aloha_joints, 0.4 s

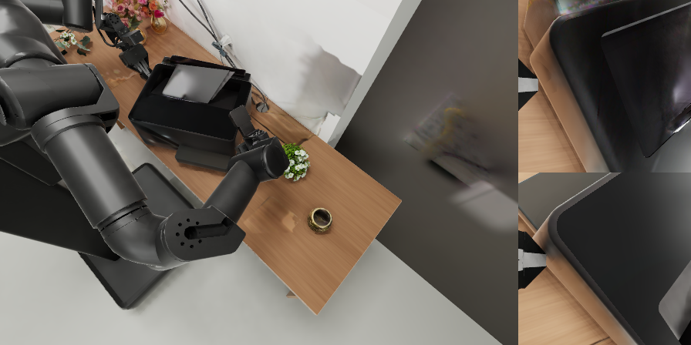R joints 24 -68 -1 -109 -14 9 56, 315 -322 100, 11 57 -81, 98 -17 1, 0. L joints -5 58 -35 -131 6 44 -50, 287 131 98, 2 -57 -82, -100 -8 3, 0. Camera 12 -648 863, 33 27 -90, 69 -72 4
[-0.086, 1.013, -0.609, -2.288, 0.113, 0.762, -0.873, 0.00, 0.422, -1.181, -0.012, -1.896, -0.248, 0.157, 0.984, 0.00]

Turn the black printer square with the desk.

[-0.233, 0.931, -0.673, -2.213, 0.066, 0.712, -0.972, 0.00, 0.538, -1.186, -0.100, -1.933, -0.279, 0.149, 0.976, 0.00]
